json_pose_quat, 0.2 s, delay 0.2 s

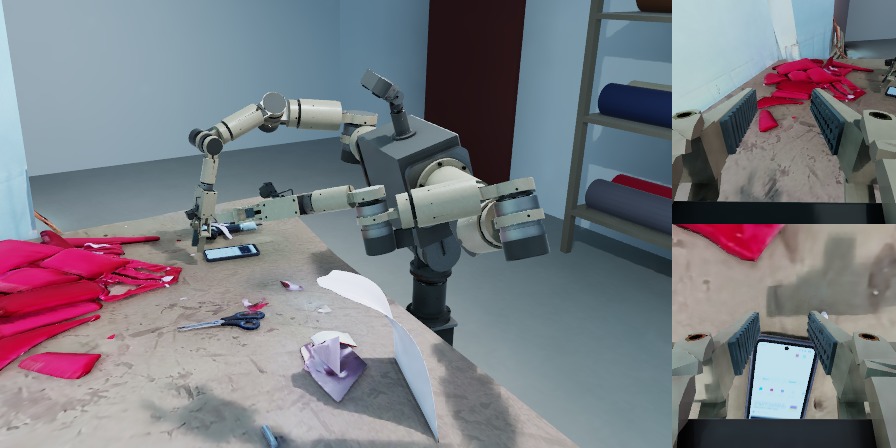R 657 -295 50, 21 0 -98, 18 -98 4, 41. L 664 359 362, 69 -67 -28, -72 -67 -18, 46. Base. Head -8 58. Camera 880 1622 808, -31 -89 -34, -94 33 0
{"right": {"position": [0.657, -0.295, 0.050], "rotation": [0.008, 0.990, 0.089, 0.106], "gripper": 0.041}, "left": {"position": [0.664, 0.359, 0.362], "rotation": [0.171, 0.711, -0.367, 0.575], "gripper": 0.046}, "base": [0.000, 0.000, 0.000], "head": [-0.138, 1.011]}

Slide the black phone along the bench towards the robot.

{"right": {"position": [0.670, -0.304, 0.051], "rotation": [-0.001, 0.993, 0.011, 0.121], "gripper": 0.040}, "left": {"position": [0.664, 0.359, 0.363], "rotation": [0.171, 0.710, -0.368, 0.575], "gripper": 0.045}, "head": [-0.136, 1.010]}
